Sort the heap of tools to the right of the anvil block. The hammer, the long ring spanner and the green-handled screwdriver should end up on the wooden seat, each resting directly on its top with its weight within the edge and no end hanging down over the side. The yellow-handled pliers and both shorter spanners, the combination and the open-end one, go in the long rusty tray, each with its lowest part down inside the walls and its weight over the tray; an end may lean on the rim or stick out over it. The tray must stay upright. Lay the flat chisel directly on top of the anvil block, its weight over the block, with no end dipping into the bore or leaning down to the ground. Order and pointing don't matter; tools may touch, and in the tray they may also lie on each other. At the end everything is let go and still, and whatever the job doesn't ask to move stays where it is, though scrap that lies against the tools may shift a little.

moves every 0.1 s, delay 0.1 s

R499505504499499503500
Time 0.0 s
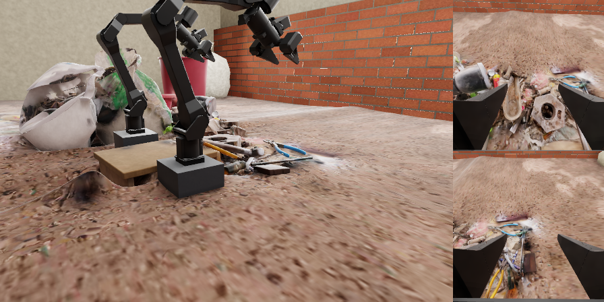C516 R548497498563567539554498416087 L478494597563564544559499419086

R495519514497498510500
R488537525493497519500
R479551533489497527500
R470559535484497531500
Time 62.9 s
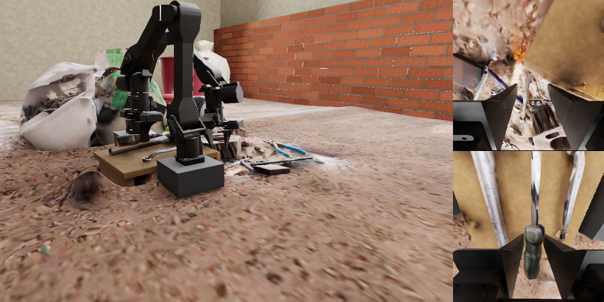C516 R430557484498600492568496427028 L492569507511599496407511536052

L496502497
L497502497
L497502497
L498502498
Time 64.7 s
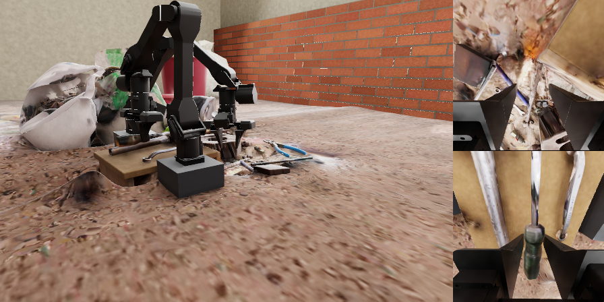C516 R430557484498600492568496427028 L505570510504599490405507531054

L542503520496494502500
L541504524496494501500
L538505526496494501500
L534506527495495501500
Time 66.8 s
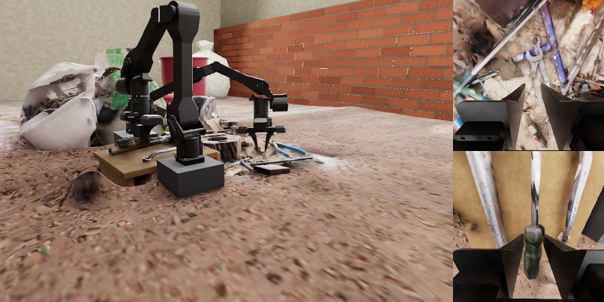C516 R430560484498600492568496427028 L533580532503597477401506513026

R499506500 L500509499
R499505500 L500509499499500500500
R500504500 L500508500
R500504500 L500507499499501500500
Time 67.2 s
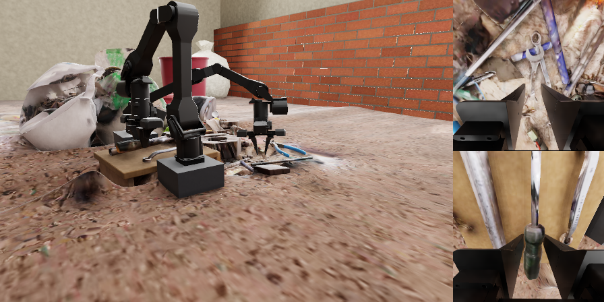C516 R430562484498600492568496427028 L533583531503597476401506513026

R499504500 L500506499
R500504500 L500505500
R500504500 L500505500
R500503500 L500506499
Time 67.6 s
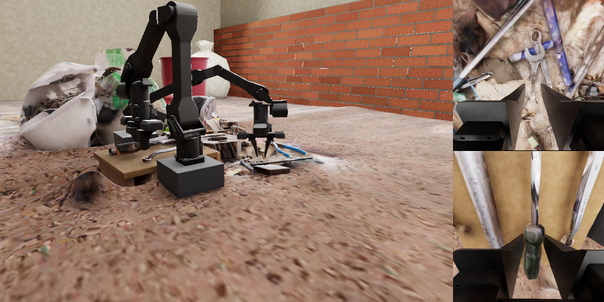C516 R430564483498600492568496427028 L533585531502597475401506514026

R500503500 L500505501
R500503500 L500505500
R500503500 L500505499
L499504499
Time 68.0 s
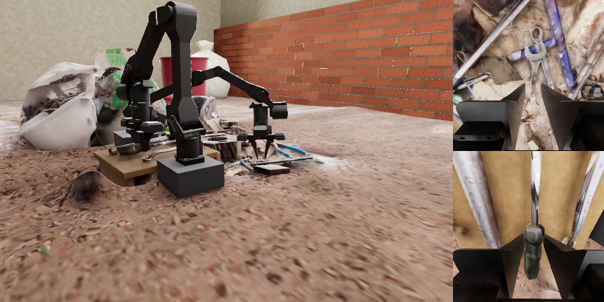C516 R430565483498600492568496427028 L533587531503597475401506514026

R499502500 L500503500
R500503500 L500504500
R500503501 L500505501
R500503500 L500505500
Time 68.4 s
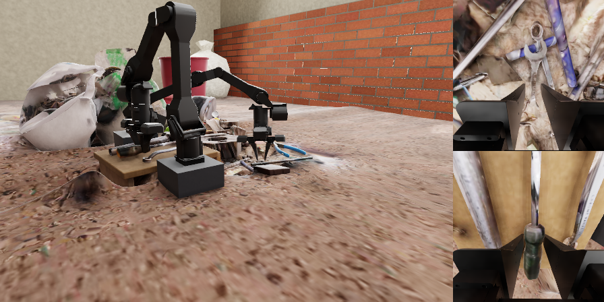C516 R430566483498600492568496427028 L533589531503597475401506514026

R500503500 L499505499
L499504499
L500501500
hold
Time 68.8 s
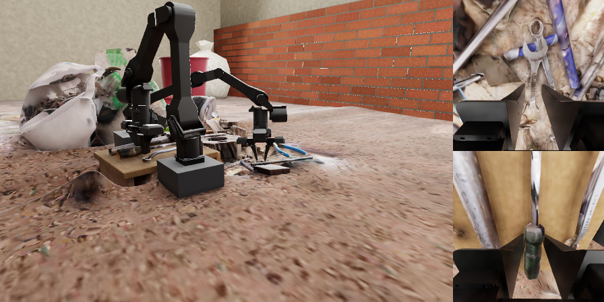C516 R430567483498600492568496427028 L533590531502597475401506514026

hold
hold
hold
R500500500500500500523 L500501500499500500475
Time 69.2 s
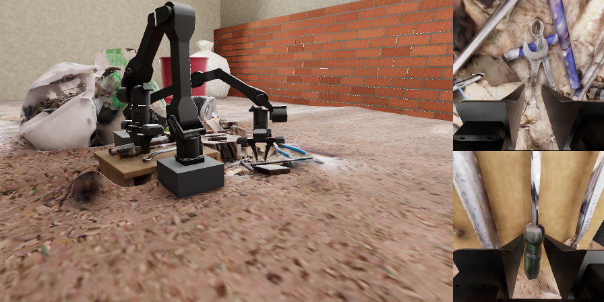C516 R430567483498600492568496427028 L533590531503597475401506514026

R500499500500500500523 L500501500499500500475
R500500500500500500522 L500500500500500500489
R499499500 L500500500500500500493
L500500500500500500493
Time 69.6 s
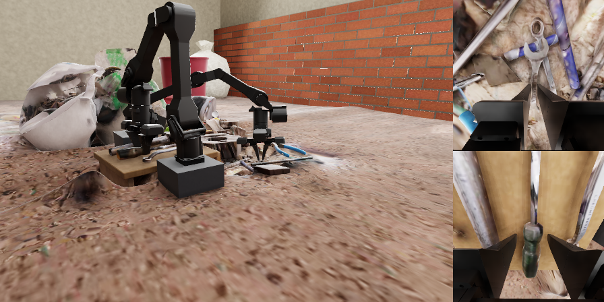C516 R430567483498600492568496427051 L533590531503597474401506514007

L500500500500500500493
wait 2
R500485500 L500480501500492501493
R500471501 L500460500500484500493
R500463500 L503448508500479499493
R500462500 L504448515500480500493
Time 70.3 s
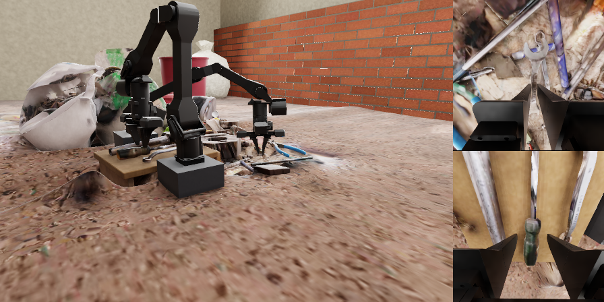C516 R429558484498600492568496427051 L534578532507597476400506496007

R500461500 L510453528500480500493
R501461499 L515457537500479497493
R500477500 L511475524500487497493
R500492500 L504492508500496498493
